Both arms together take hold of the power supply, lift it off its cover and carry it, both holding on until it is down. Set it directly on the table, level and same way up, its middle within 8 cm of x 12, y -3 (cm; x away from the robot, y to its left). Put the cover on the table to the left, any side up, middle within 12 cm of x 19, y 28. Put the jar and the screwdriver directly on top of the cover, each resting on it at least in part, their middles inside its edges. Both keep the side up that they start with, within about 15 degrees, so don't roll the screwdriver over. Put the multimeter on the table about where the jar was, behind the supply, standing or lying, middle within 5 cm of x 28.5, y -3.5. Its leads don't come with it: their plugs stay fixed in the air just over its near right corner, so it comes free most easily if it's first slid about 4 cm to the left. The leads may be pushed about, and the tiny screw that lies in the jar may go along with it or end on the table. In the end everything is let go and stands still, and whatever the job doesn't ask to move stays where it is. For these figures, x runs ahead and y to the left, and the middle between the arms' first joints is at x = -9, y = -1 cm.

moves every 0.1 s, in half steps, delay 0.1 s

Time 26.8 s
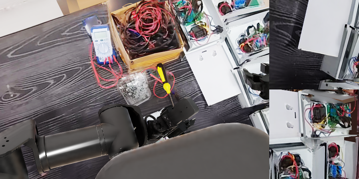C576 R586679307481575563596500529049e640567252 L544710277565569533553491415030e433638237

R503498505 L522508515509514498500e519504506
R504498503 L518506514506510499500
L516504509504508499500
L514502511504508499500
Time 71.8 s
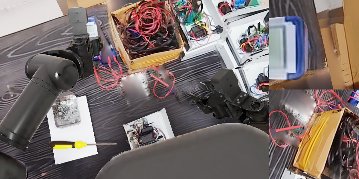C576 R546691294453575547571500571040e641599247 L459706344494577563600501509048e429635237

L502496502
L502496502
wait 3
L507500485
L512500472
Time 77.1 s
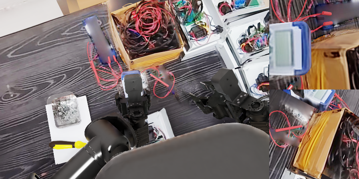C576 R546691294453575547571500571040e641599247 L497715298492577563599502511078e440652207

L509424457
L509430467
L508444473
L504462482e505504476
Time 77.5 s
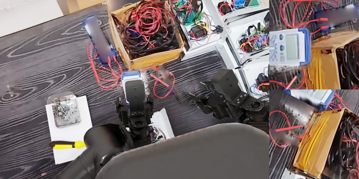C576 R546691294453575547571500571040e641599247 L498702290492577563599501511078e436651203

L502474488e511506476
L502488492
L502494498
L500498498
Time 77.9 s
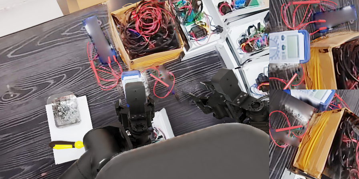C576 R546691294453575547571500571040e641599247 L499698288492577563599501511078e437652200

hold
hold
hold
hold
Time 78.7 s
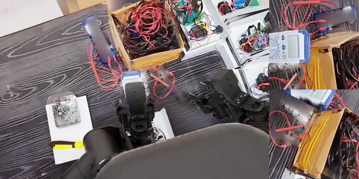C576 R546691294453575547571500571040e641599247 L499697288492577563599501511078e437652200

hold
hold
hold
hold
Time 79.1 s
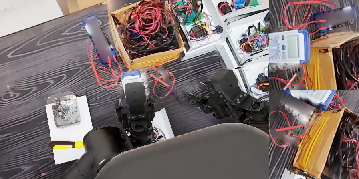C576 R546691294453575547571500571040e641599247 L499697288492577563599501511078e437652200

done
